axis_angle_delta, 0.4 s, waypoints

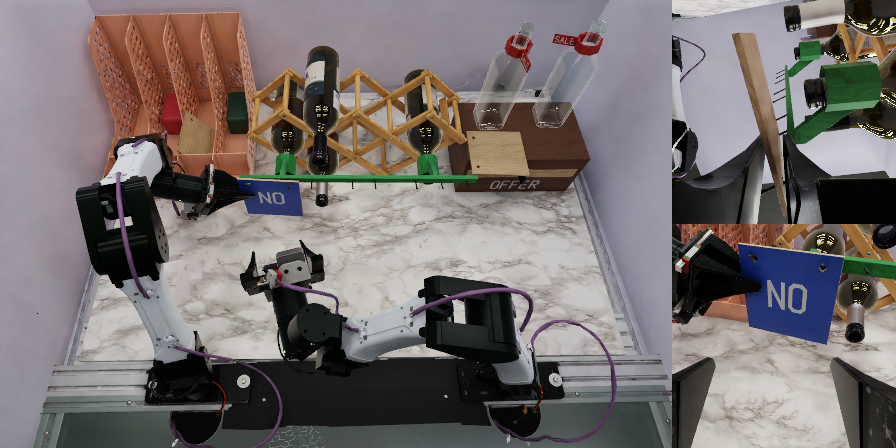R 198 143 187, 96 26 10, 26 -96 0, 85. L 343 216 156, 6 -89 -45, 99 -1 16, 13. Camera -170 42 941, 49 -1 -87, -1 -100 0

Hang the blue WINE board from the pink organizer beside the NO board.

right position: 0.0 0.0 0.0; rotation: 0.93 0.34 -0.13 0.1; gripper: 8.6
left position: -0.4 5.9 1.0; rotation: 0.99 -0.14 -0.03 9.4; gripper: 1.2
